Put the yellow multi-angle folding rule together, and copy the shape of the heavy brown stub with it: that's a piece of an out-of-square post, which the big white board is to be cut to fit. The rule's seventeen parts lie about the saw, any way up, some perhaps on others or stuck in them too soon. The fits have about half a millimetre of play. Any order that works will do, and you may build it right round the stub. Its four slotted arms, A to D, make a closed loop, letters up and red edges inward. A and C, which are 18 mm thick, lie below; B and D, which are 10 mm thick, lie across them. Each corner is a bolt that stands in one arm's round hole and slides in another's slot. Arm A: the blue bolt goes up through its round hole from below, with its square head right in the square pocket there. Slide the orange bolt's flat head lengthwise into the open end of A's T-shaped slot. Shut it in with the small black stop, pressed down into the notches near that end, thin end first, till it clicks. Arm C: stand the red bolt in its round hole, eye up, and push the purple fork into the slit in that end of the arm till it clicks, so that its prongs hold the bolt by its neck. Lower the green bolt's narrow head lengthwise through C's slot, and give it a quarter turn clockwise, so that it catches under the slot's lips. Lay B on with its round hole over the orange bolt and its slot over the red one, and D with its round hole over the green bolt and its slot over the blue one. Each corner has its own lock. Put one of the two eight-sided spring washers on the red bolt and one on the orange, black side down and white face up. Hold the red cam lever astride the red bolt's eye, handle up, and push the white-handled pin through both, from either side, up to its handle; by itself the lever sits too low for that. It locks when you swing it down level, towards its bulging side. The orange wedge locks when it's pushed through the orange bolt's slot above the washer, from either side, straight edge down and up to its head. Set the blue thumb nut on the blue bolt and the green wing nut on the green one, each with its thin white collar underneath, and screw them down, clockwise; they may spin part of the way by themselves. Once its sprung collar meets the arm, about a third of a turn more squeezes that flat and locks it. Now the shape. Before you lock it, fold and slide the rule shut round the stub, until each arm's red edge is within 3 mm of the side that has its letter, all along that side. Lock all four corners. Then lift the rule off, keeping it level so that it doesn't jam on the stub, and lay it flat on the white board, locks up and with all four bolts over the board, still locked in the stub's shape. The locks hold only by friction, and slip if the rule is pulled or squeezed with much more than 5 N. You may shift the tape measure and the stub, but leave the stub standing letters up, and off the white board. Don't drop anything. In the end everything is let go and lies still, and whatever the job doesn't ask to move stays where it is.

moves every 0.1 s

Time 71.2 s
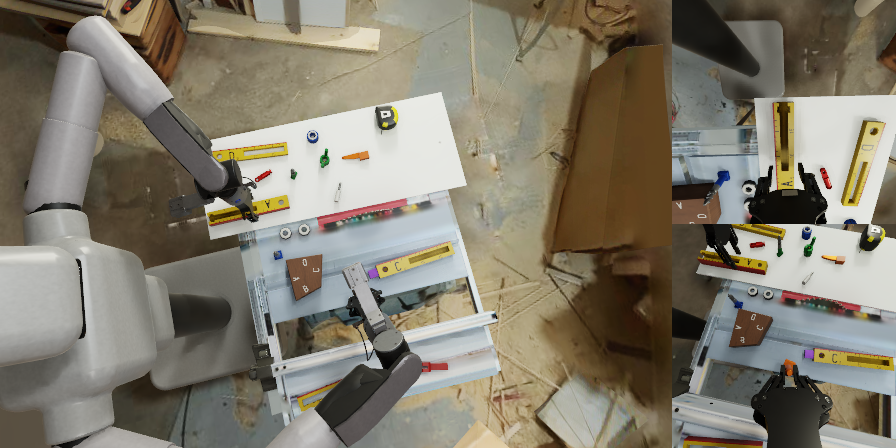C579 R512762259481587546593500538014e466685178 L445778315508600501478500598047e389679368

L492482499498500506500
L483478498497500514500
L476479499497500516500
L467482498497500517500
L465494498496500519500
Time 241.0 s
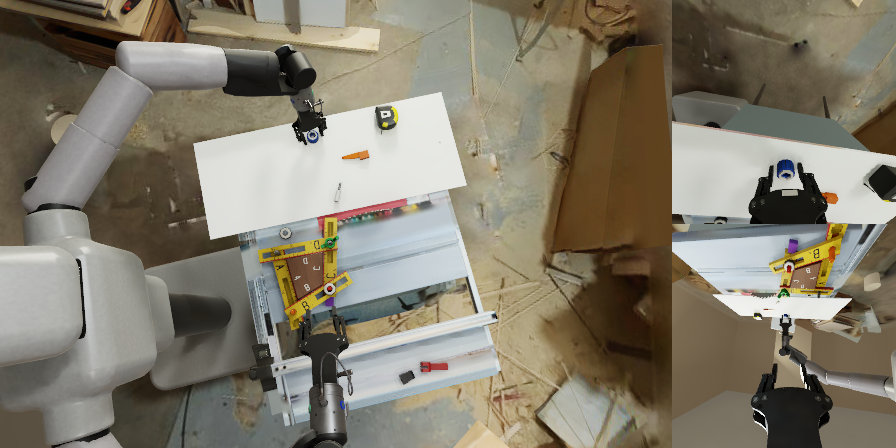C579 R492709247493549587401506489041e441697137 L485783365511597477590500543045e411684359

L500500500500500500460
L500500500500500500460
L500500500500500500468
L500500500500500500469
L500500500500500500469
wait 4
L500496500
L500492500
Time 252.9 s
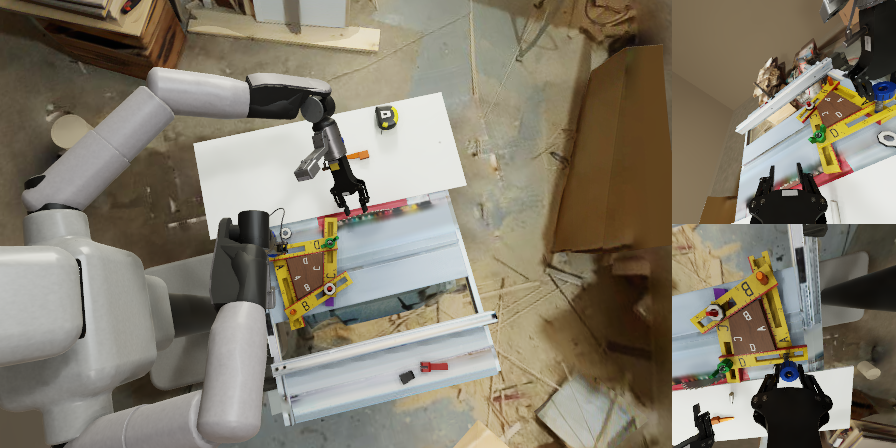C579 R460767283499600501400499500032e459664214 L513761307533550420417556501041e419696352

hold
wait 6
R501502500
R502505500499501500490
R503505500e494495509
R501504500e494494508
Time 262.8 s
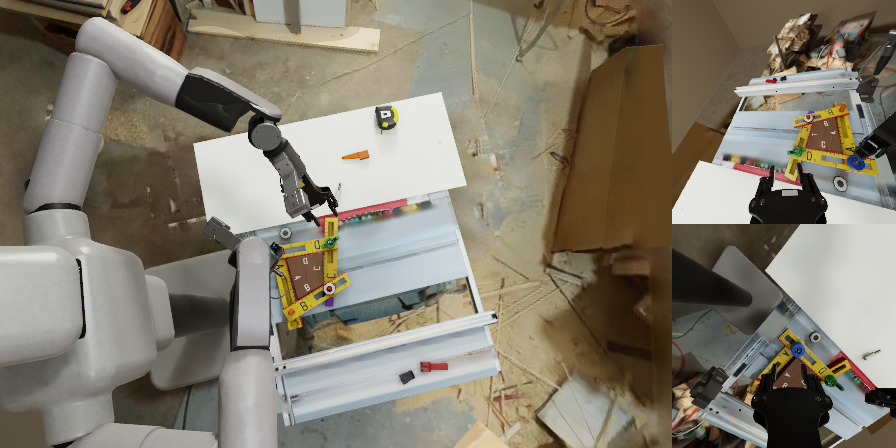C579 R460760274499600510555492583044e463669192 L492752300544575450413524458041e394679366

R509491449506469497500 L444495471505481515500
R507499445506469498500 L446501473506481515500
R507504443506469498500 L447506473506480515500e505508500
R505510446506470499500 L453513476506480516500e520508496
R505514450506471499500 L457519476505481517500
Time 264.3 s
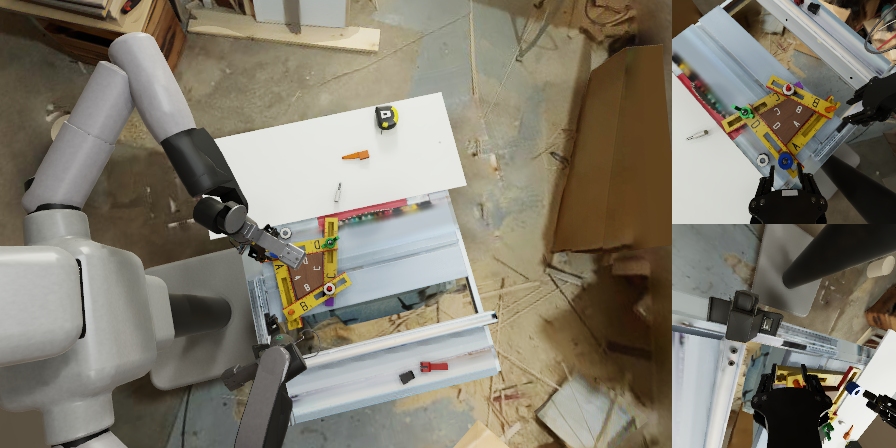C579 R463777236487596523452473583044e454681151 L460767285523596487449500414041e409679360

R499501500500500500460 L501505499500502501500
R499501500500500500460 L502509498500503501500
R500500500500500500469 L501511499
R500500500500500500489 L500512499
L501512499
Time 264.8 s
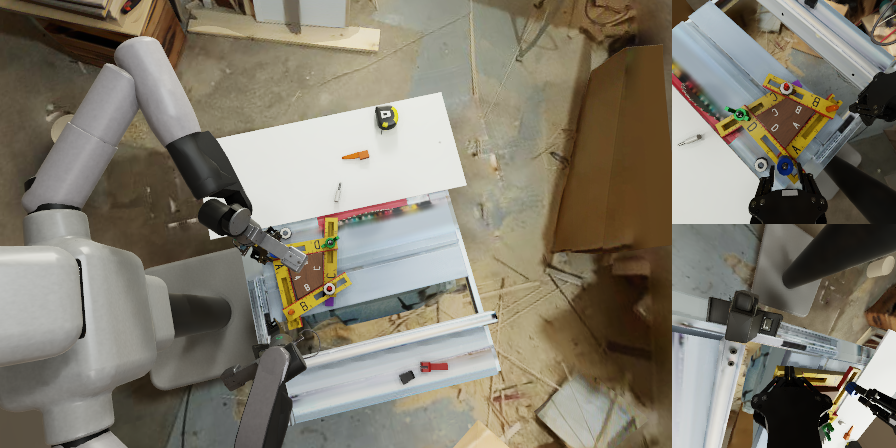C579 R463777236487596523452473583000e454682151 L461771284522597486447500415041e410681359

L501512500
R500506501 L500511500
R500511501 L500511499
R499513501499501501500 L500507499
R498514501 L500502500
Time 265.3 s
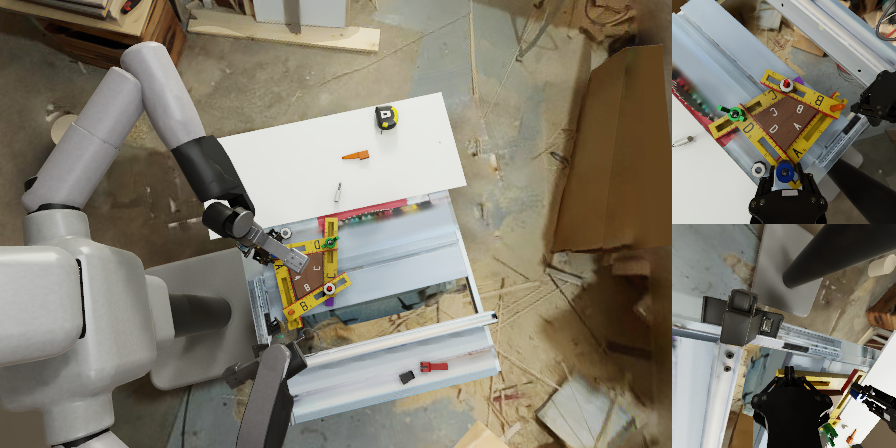C579 R463781237487596523453473584000e455683152 L461776284522597486447500415041e412683358

R499513502
R499512501
R499509501
R501505501
R504502501
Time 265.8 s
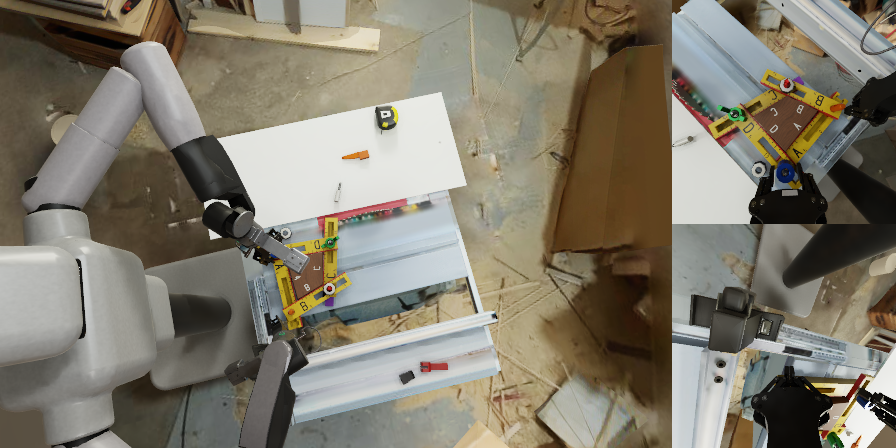C579 R464785238486596523453473584000e456685154 L461776284522597486447500415041e412683358

R505501501
R505500501
R505500502
R505500502
R503500501 Le499505501
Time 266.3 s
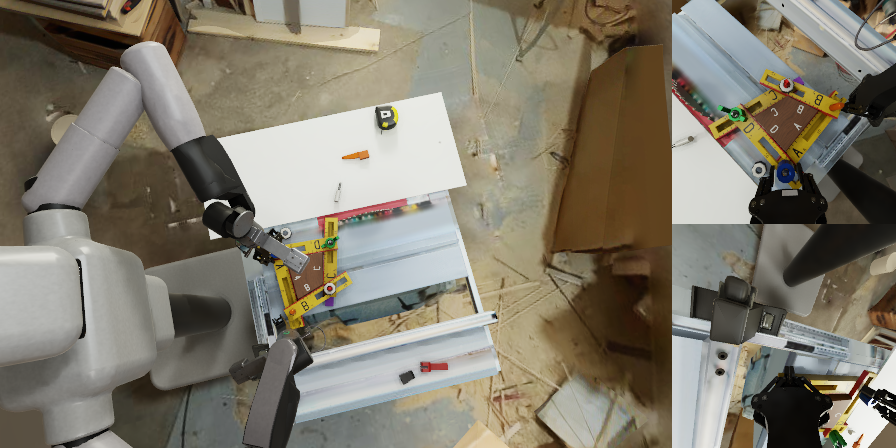C579 R466785238486596523453474584000e457685155 L461776284522597487447500415041e412683358

Le499505501
hold
hold
hold
L500500501500500500495
L500500500500500500495
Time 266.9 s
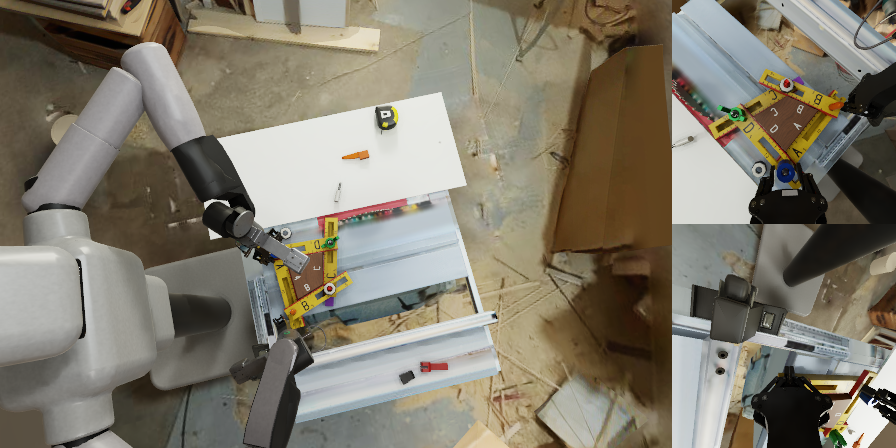C579 R466785238486596523453473584000e457685155 L461776284521597487447500415040e411684359

L500500500500500500494
L500500500500500500494
L500500499500500500494
L500500499500500500494
L500500499500500500494
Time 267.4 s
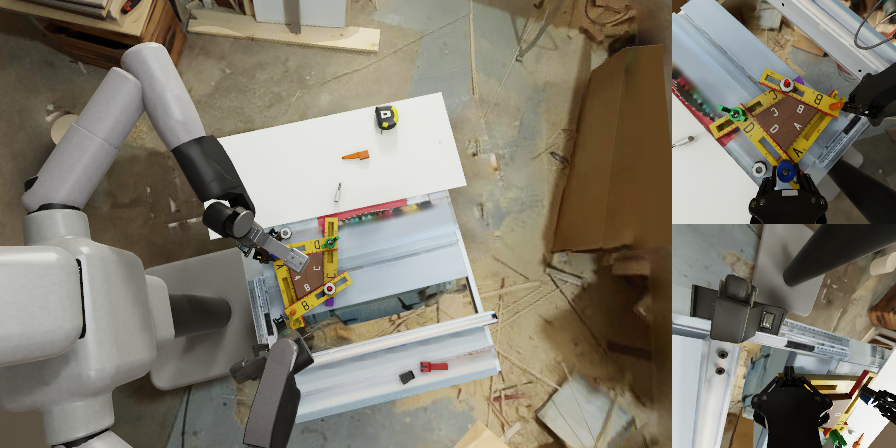C579 R466785238486596523453474584000e457685155 L461776284521597487447500415032e411684359

L500500499500500500495
L500500499500501500495
L500500499500501500507
hold
hold
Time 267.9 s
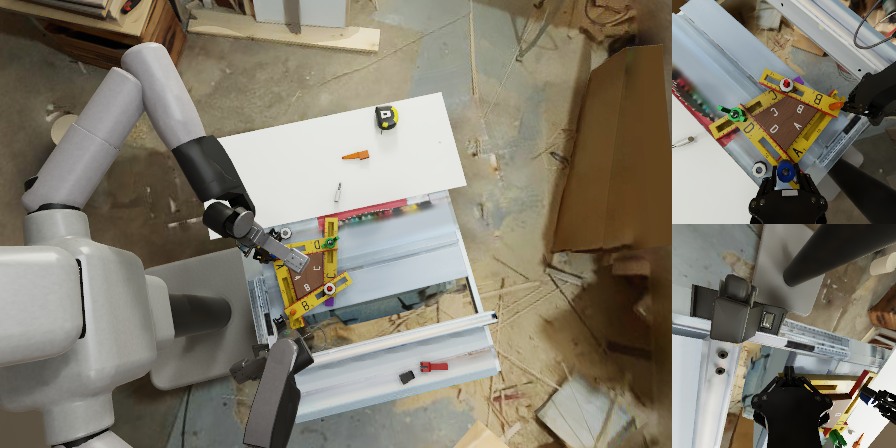C579 R466785238486596523453474584000e457685155 L461776284521597487447500415032e411685359

hold
L500501499499506500500
L500501498499513500500
L499502499500519500500
L499502500500524500500
L499502500500525501500
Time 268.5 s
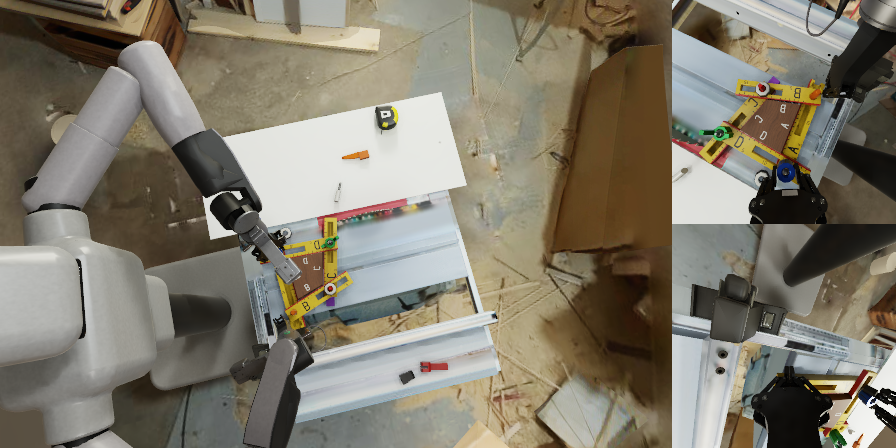C579 R466785238486596523453474584000e457685155 L461776283517597480422501438032e410684359

L499501501500524501500
L498501501500525501500
L499501501500525500500e507477493
L499501501500526500500e508477491
L499501501501526500500
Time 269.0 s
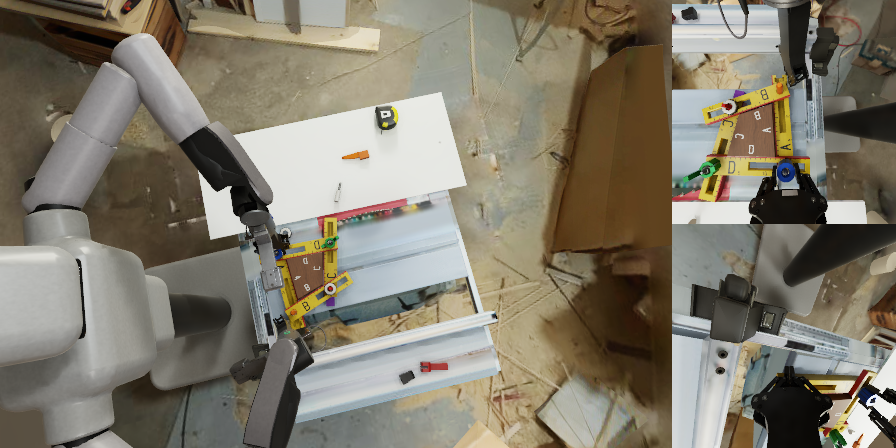C579 R466785238486596523453474584000e457685155 L461776283506597475402501481032e412677357

L499501501501526500500
L499501501501526500500
L499501501500526501500
L499501501500526501500e509502494
L499502501501526500500e509506495
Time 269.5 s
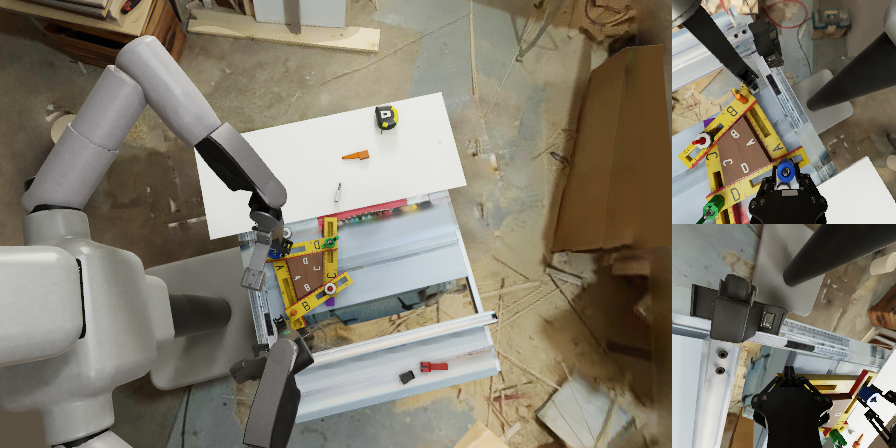C579 R466785238486596523453474584000e457685155 L461776284493597476404500529032e417673352

L500502499500525500500
L499501499500526501500
L500501500500526500500
L500501501500526500500
L499501501500526501500
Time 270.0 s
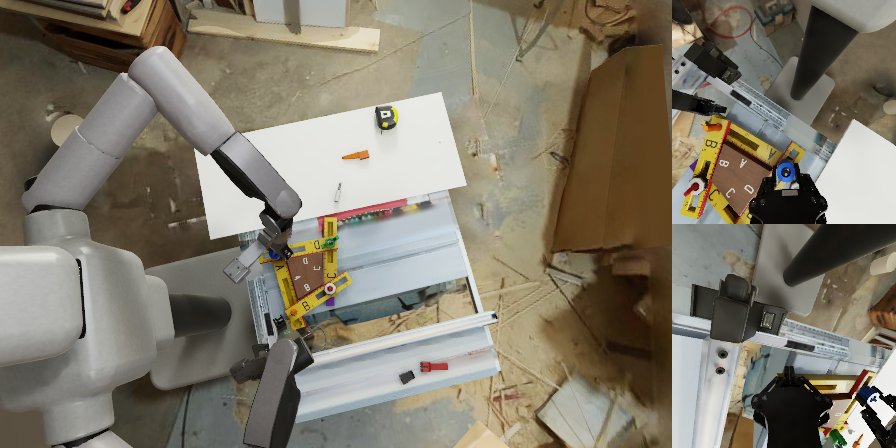C579 R466785238486596523453474584000e457685155 L461777284483597482429501570032e422673347

L500501501500526500500
L500501500500526500500
L499501500501523500500
L499501499501519500500
L499501499500514501500
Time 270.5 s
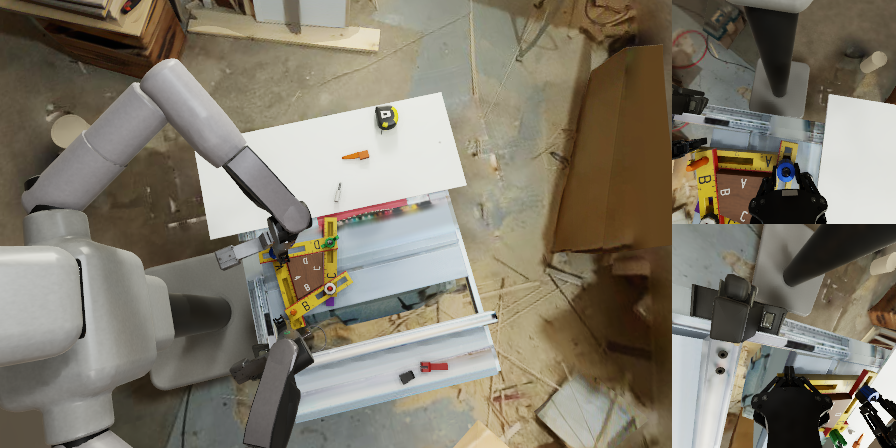C579 R466785238486596523453474584000e457685155 L461777284477597491463500593032e427673341

L500501500500511501500
L500501500500506500500e504495493
Le502494496
hold
hold
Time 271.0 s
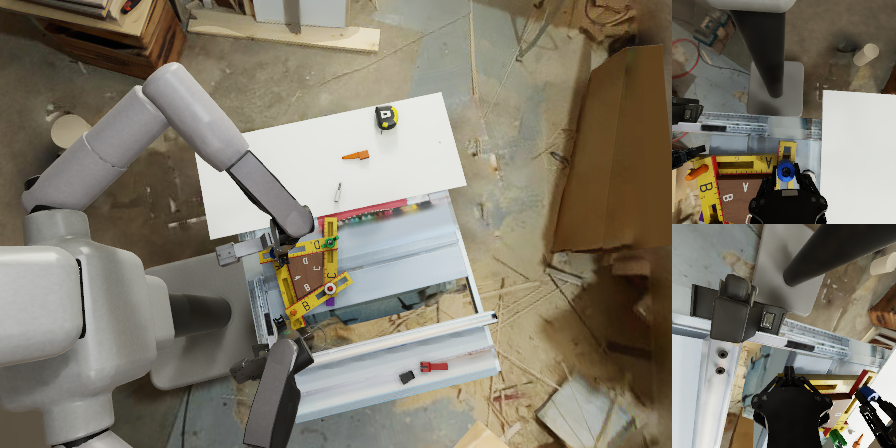C579 R466785238486596523453474584000e457685155 L461777284477597492469500595032e429672339

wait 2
L499500501500506501509
L499500501500511501500
L500501500500516500500
L500501500500520500500
L500501500500522500500
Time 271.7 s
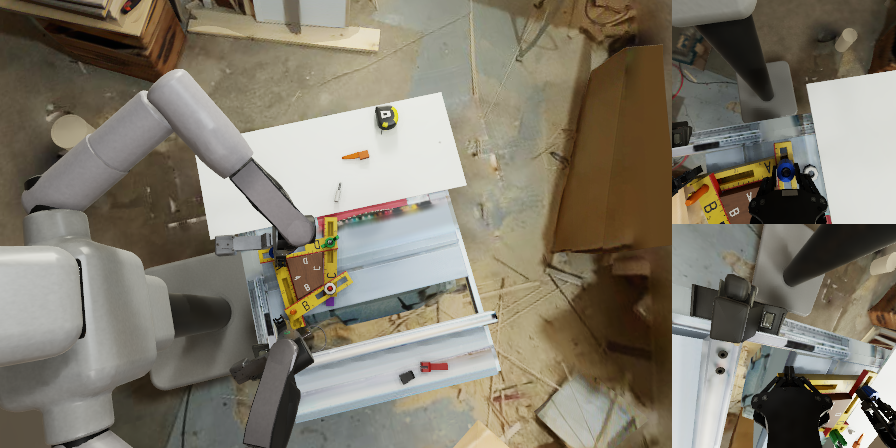C579 R466785238486596523453474584000e457685155 L460777284475597499496500600032e431673336

L500501499500522500500
L500501499500521500500e507499489
L500501499500521500500e506500490
L500500500500522500500
L500500499500522500500
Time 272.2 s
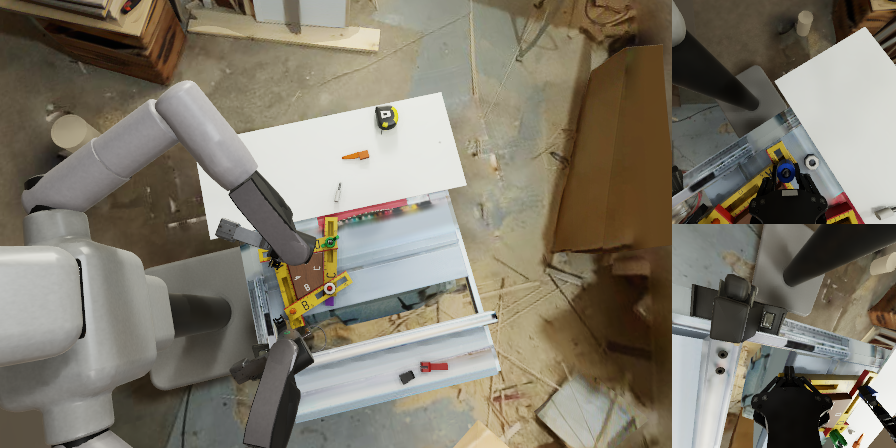C579 R466785238486596523453474584000e457685155 L461777284477597509536500593032e434673331

L500500498499521500500
L500499497499521500500
L499500497499521500500
L499499498500522500500e505458462
L499498501501524501500e503466467
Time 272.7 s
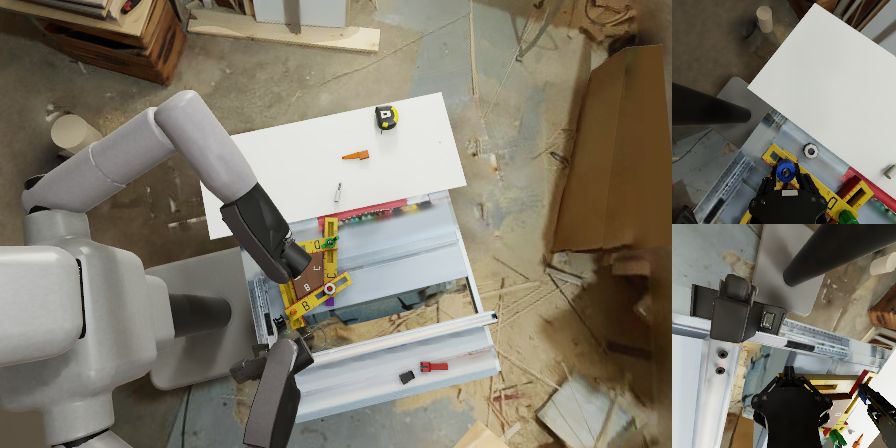C579 R466785238486596523453474584000e457685155 L461778284482597516567501574032e436669325

L499498502501525501500e502479477
L499498501501524500500
L499498500501522500500
L498499498500521500500e499492493
L498499498499521500500
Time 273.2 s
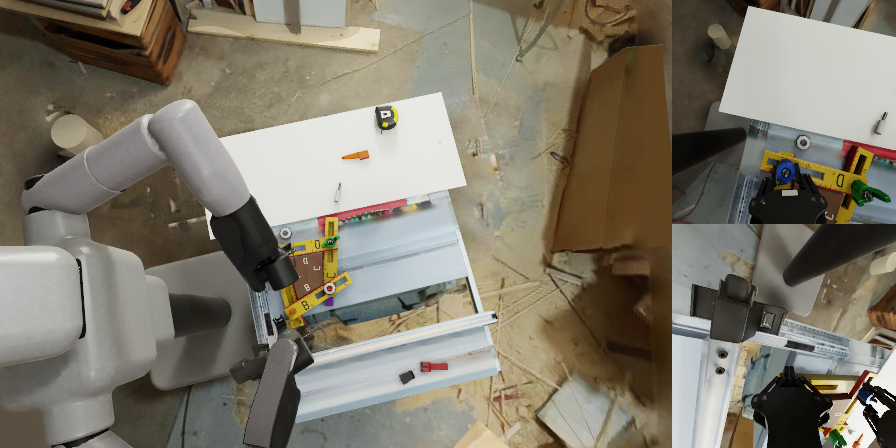C579 R466785238486596523453473584000e457685155 L461778284490597523592500540033e436663318

L499498499500522500500
L499499499500522500500
L499499499500522500500
L499499499500522500500
L499499499500522500500
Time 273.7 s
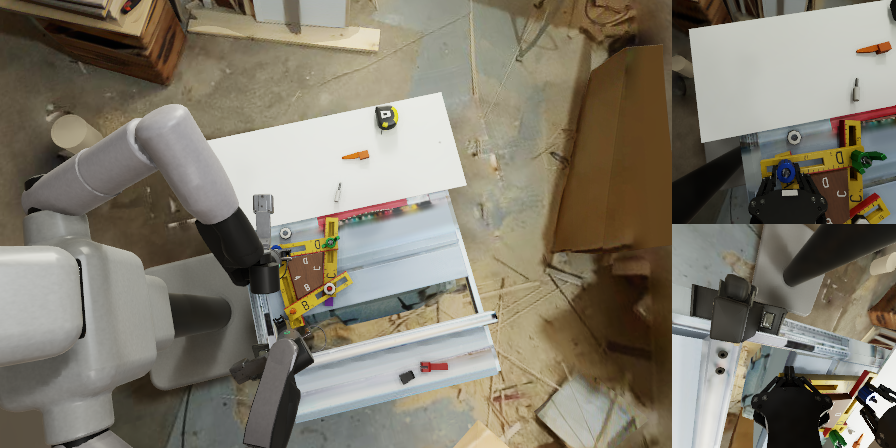C579 R466785238486596523453473584000e457685155 L461778285500597525600500500033e434657314

L499499498500522500500e498498504
L499499498500522500500e498501509
L499500497499520501500
L499499497499518501500
L499499498499517500500e497498506
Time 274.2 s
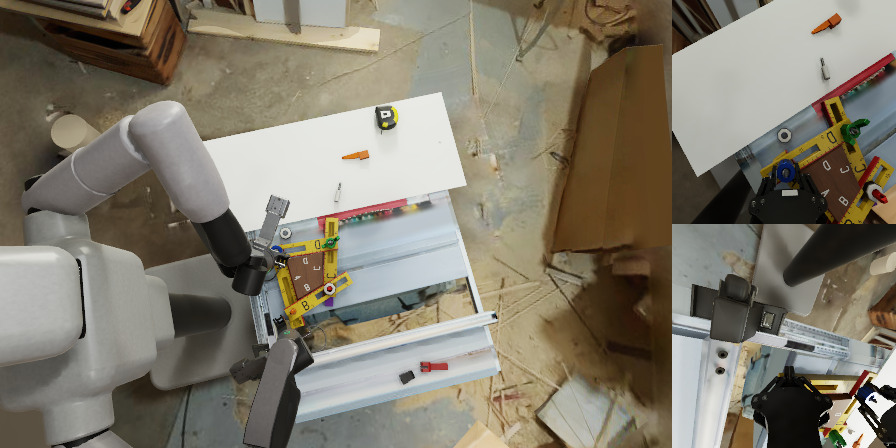C579 R466785238486596523453473584000e457685155 L461778285509597524593501464033e433655314

L499499498500513500500e498502509
L499500498499508500500
L499500498499504500500
L499499498
L499499498
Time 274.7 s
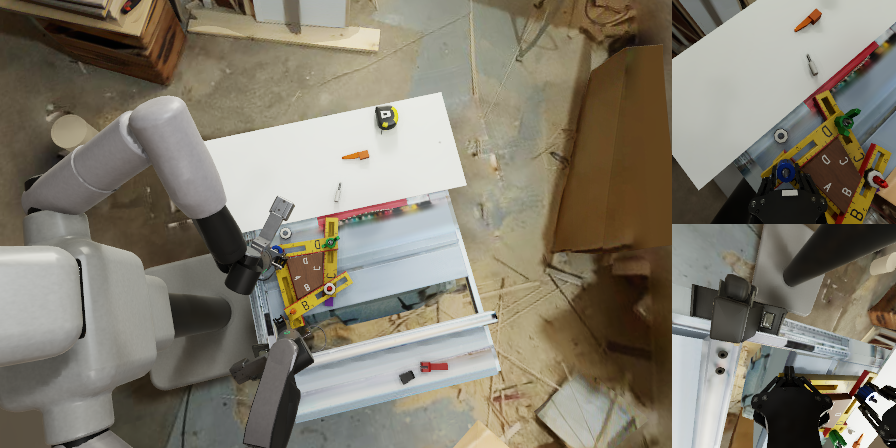C579 R466785238486596523453473584000e457685155 L461778285511597523589500454033e433655317

L500499498
L500499498
L500499498
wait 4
L499500498500497500500
L499500497500495500500
L500500498500497500500
hold
hold
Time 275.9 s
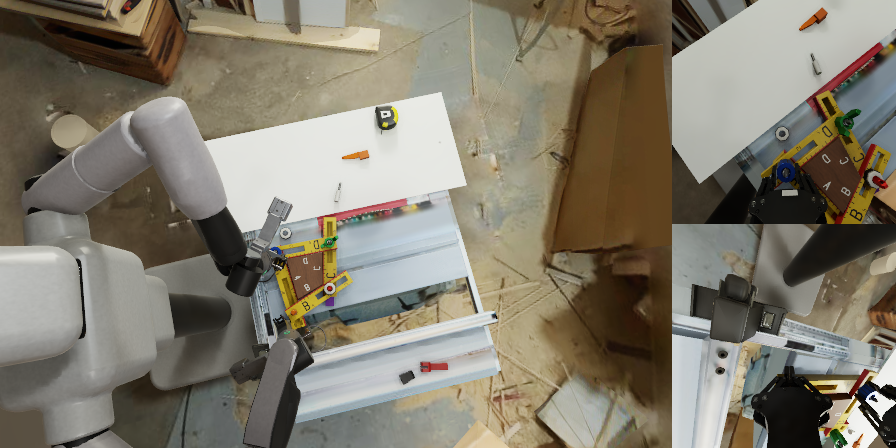C579 R466785238486596523453473584000e457685155 L460777284510597523591501458033e433656316

hold
L500500500500500500514
L500501500500500500505
hold
hold
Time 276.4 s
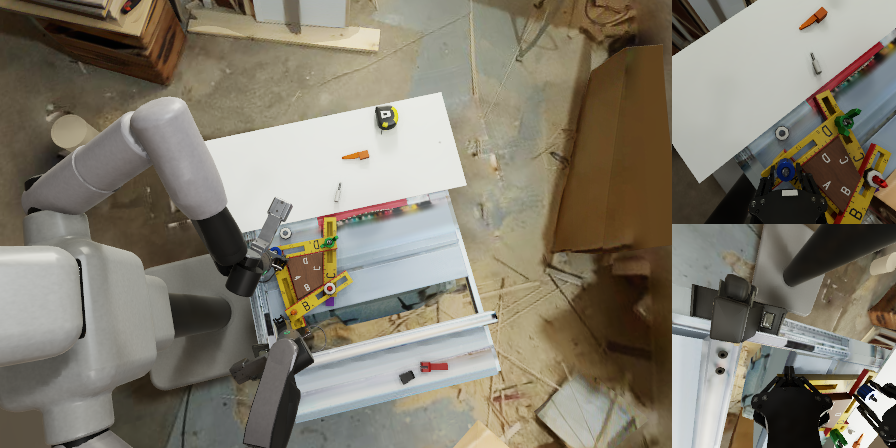C579 R466785238486596523453473584000e457685155 L460777283510597523591501458039e433655316

hold
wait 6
R500497500 L501496500
R500494500 L501492500
R500490500 L501488500
R501487500 L500486499
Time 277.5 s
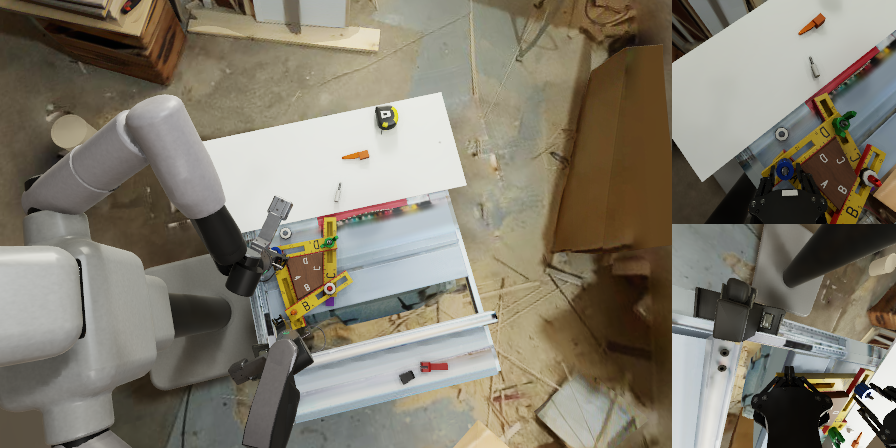C579 R466782238486596522453474584000e457684154 L461775284510597523591501458039e432654317

R502486500 L499485498
R502487500 L499484498
R514478495499505495500 L499488499498492500500
R526469490497511491500 L499492499496484500500
R543471484497512490500 L501494499496481499500
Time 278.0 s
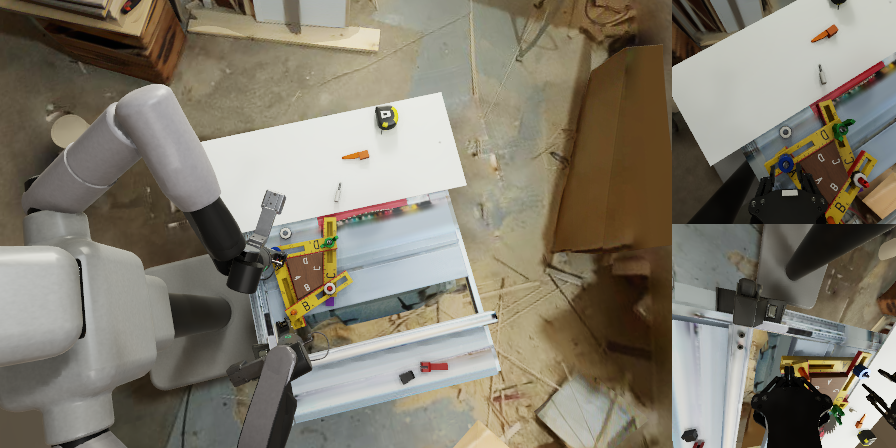C579 R470774236493598521458478588000e454679152 L460769284507597522595500469039e429651319

R551478480498509492500 L501494499496481500500
R556484476498509493500e495503492 L500495499496481500500e500511516
R556487476498509494500e497507494 L501495500496480500500e500510515
R556492476498508495500 L500496499496479501500
R557495475498508494500 L502495500497477500500
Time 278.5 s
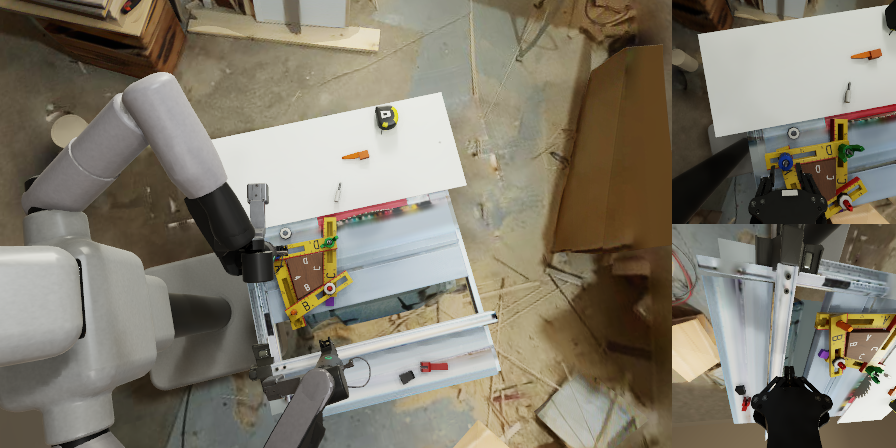C579 R500766223509598516471487595000e453679150 L460767285499598518600500509039e429656327

R557496476498508494500 L502495501498475501500
R556497476498508495500 L501495501497475501500e498505508
R557499476498508495500 L502496501497474501500e496492499
R557500475498508495500e510512513 L504495507500472500500
R556502475497508494500e511514516 L505495508501471500500
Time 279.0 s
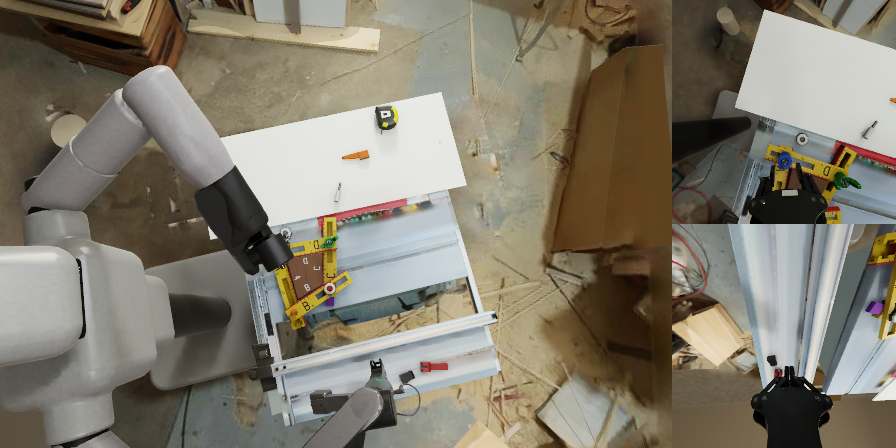C579 R529764210521597510483494598000e457682155 L460765285489599511583503556039e428656329

R555505477498509494500 L503496507501471500500e495479486
R551510478497512492500 L504496509502470500500e494473478
R549514478495515489500 L507496512503470499500
R526511488497509494500 L507497512503469499500
R506506497 L506498512504469500500
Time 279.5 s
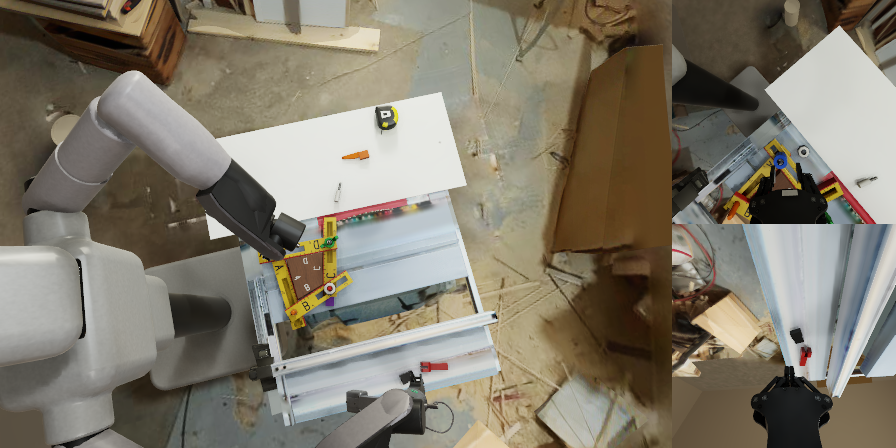C579 R550768200534594500500500600000e461686163 L460764287483598504545504589039e426647321

L506498512504469499500e496498506
L505499510503469499500e495505520
L502500507502468500500
R499500501 L501502506502469499500
L502502509502469499500e492506522
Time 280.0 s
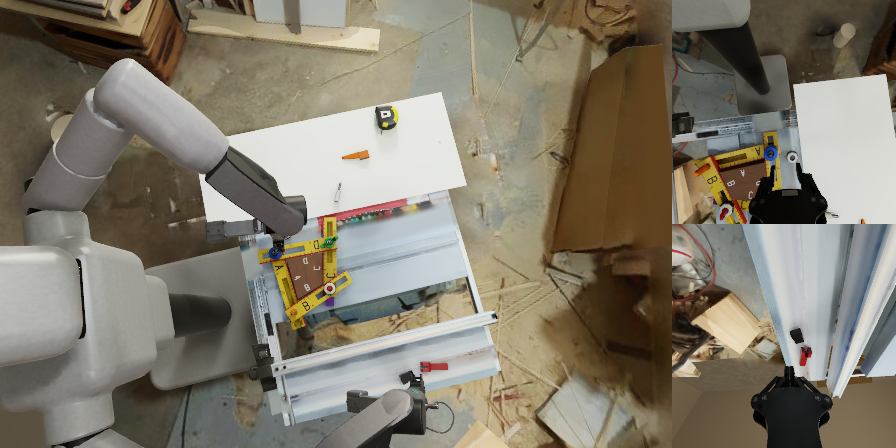C579 R550769200534594500500500600000e461687163 L462764293482598500483497598039e423648326

L501502507501469499500e491507524
L501502504501469499500
L500503504501469499500
L501503508501469498500e487513529
L500504508501468498500e485518535
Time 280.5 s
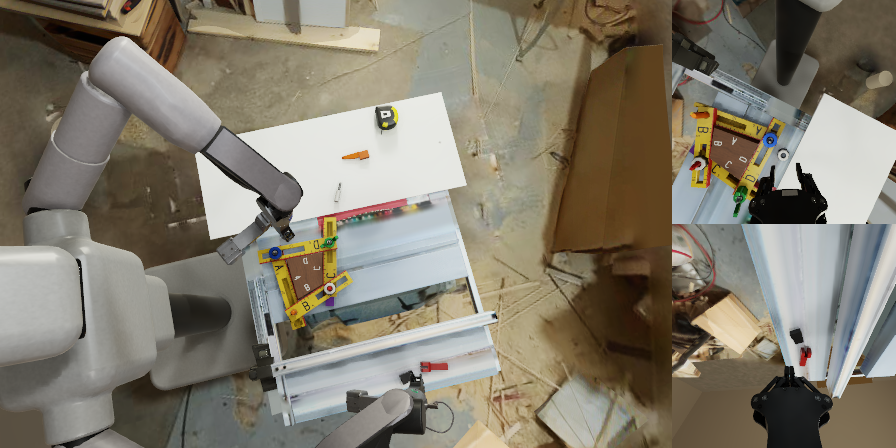C579 R550769200534594500500500600000e461687163 L464765297488599494431496572039e419651338

L499504501498468498500
L499504501498469498500
L501505503498468498500e484521529
L501506505498468498500e482529533
R499500500 L499507500495468498500
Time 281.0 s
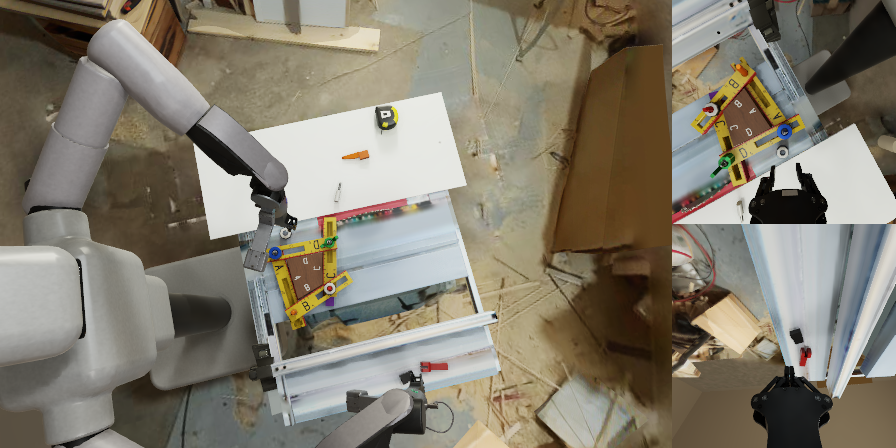C579 R550769200533594500500500600000e461687163 L465768299498599487402500521039e411661351

L499506500496469498500
L500507501496469498500e481532525
R501499498 L500507500494469498500e479539526
R501499499 L498508497492468499500
L498508498493470499500
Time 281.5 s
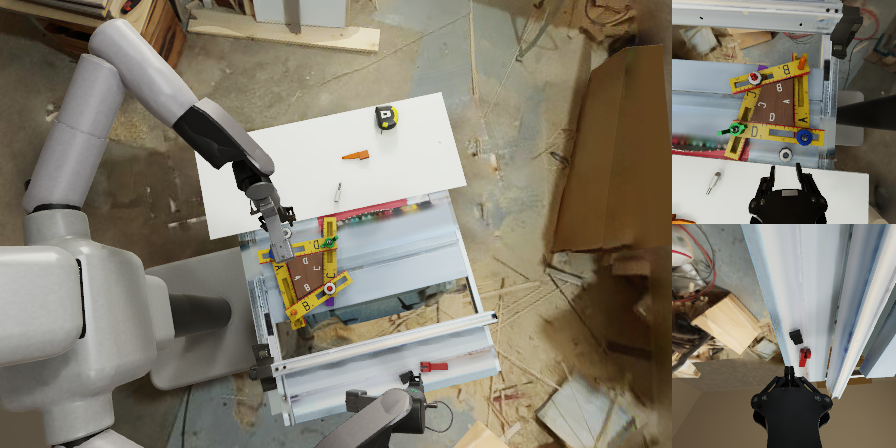C579 R549769201533594500500500600000e461687163 L466772300511597480407503463039e403674361

L499512498496484499500
L499517498498496500500
L500511497
L500503499
hold
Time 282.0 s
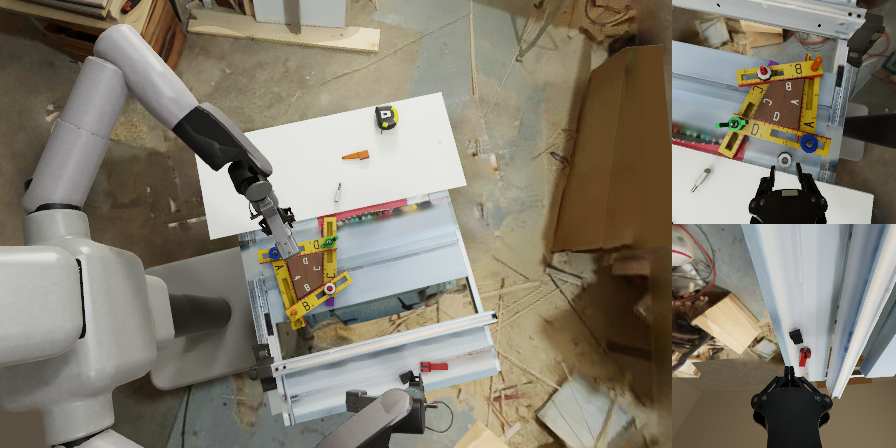C579 R549769201533594500500500600000e461687163 L465777299513597478411502455039e402679363

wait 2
L502502499500498500500
L503506498500496500500
L502510498
L501510499
L501509499
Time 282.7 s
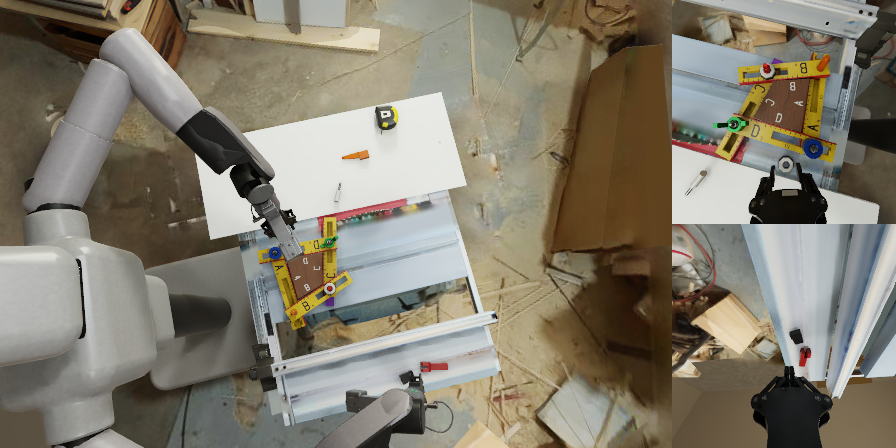C579 R549769200533594500500500600000e461686163 L466780298513597479412502452039e404681362

L500508499
L500505499
L500506500
L500507500
L500508500
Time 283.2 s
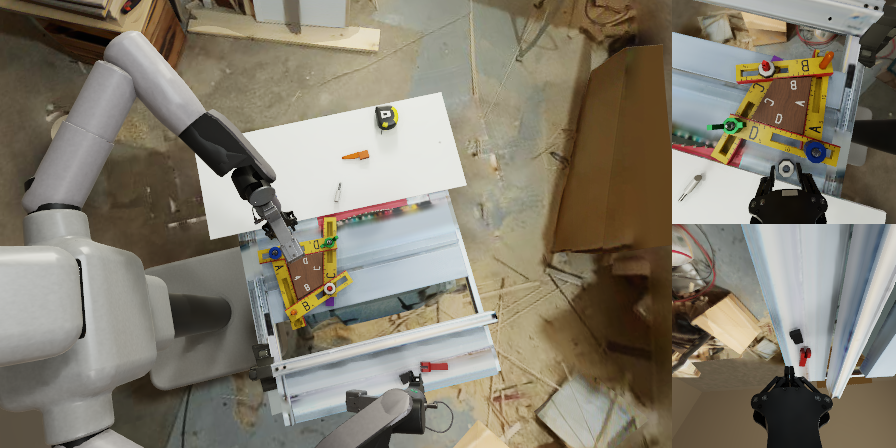C579 R549769200533594500500500600000e461686163 L466783298513597479412502452039e405682362

L500504500
hold
hold
hold
L500501501500500500461
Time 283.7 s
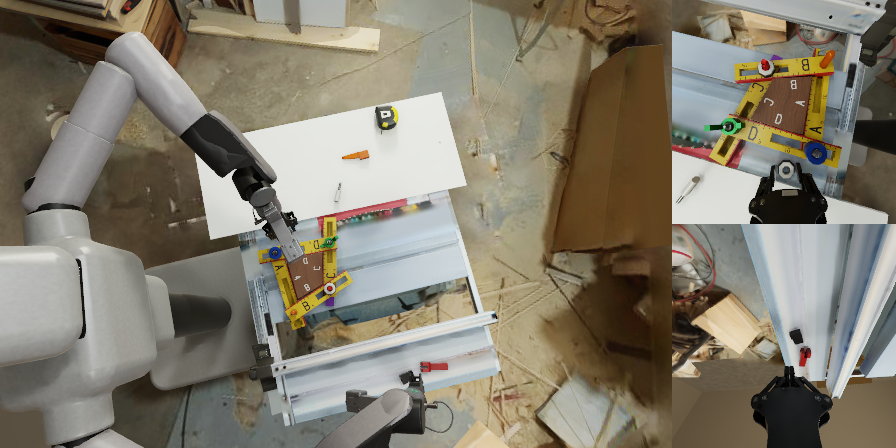C579 R549769200533594500500500600000e461686163 L466784298513597479412501452039e405683362

L500501501500500500461
L500500500500500500471
L499500500500500500471
L499500500500500500471
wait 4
L500497500
L500493500
L500490500
L501489500
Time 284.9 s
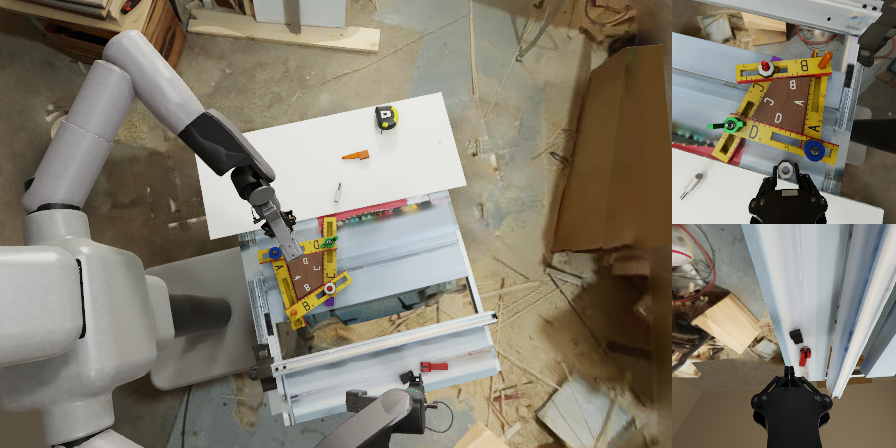C579 R549769200533594500500500600000e461686163 L466782298513597479412502452030e405681362

L502473493
L503457486
L507452472
L508457464
L508463454
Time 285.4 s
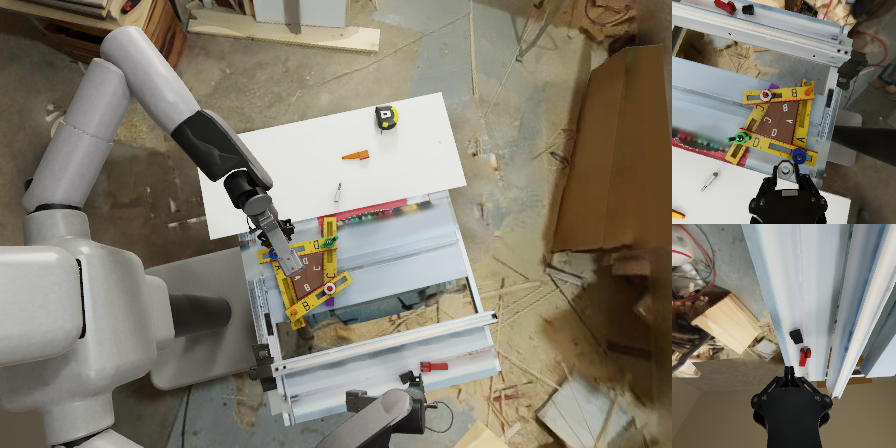C579 R549769200533594500500500600000e461686163 L467763287513597479413501451030e409676358

L509466448
L510474443e537484468
L510480441499501499490e538480461
L511490441
L511499440
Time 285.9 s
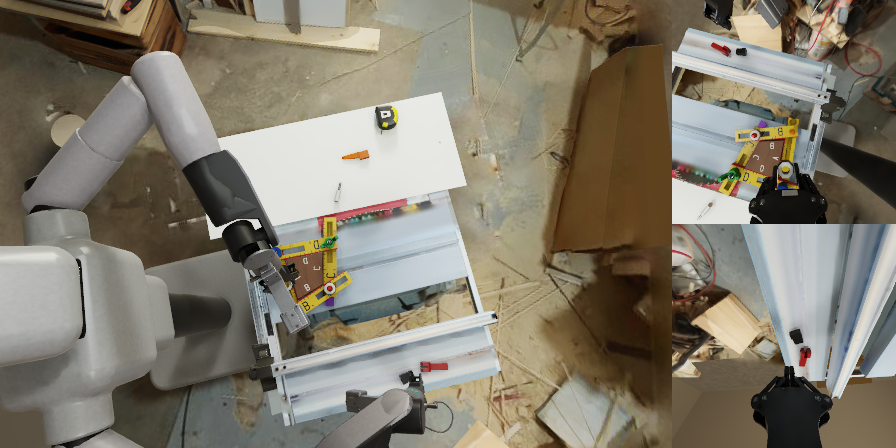C579 R549769200533594500500500600000e461686163 L471754258513597478413501451030e425670342

L508520449499500500490
L506538461e526507462
L500536482e515504475
L498523496
L501509500
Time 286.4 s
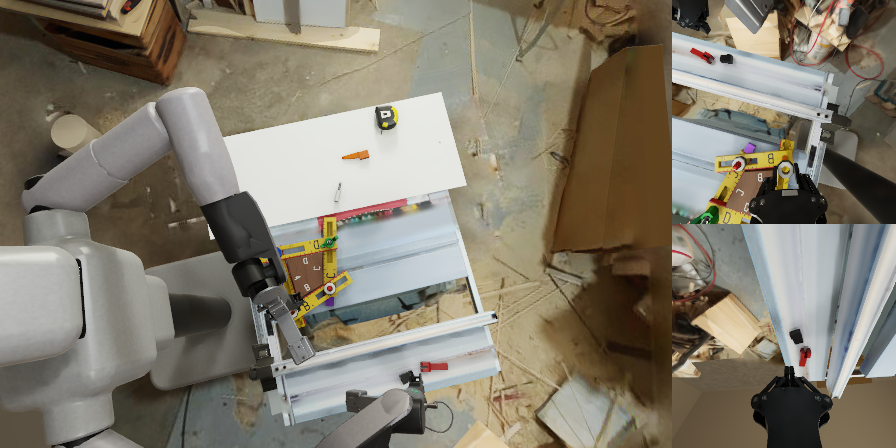C579 R549769200533594500500500600000e461686163 L472766246513597478413501451030e435671329

L500503499
hold
hold
L502504498
L502508497500500501490
L500512498
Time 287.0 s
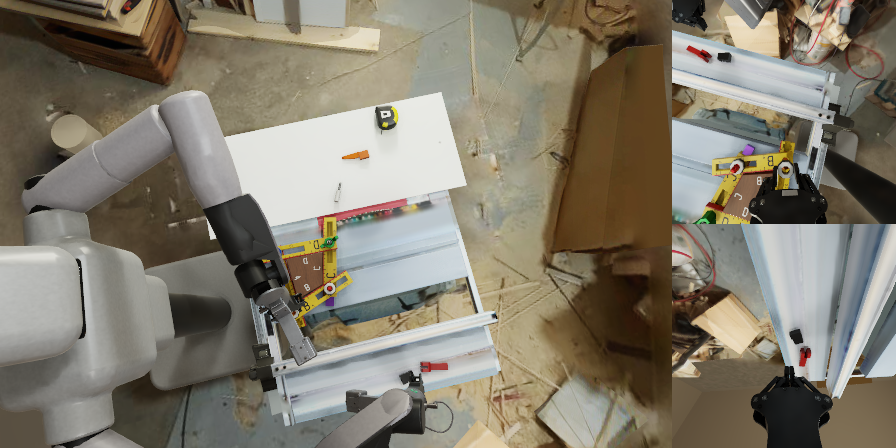C579 R549769200533594500500500600000e461686163 L473768245513597478413500451030e435673328

L500513499e503500493
L500513499e503498493
L501511500
L500508500
L500505500
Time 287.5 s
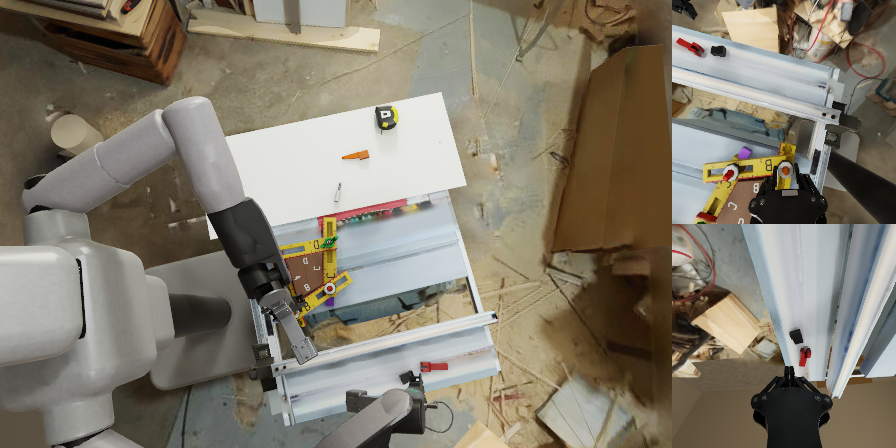C579 R549769200533594500500500600000e461686163 L473774245512597478413500451030e436674326

L500505500
L500507499
L500508499
L500507500
L500504500
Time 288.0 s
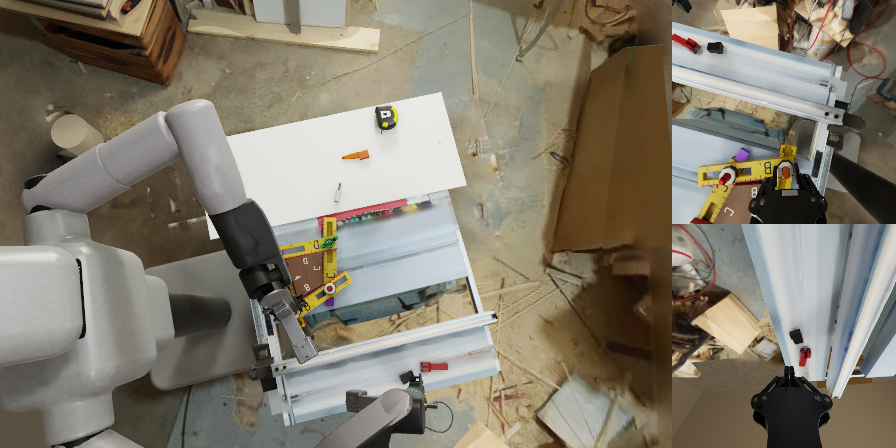C579 R549769200533594500500500600000e461686163 L473776245512597478413500451030e437675325

hold
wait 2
L500500502
L499500504
L499500503
hold
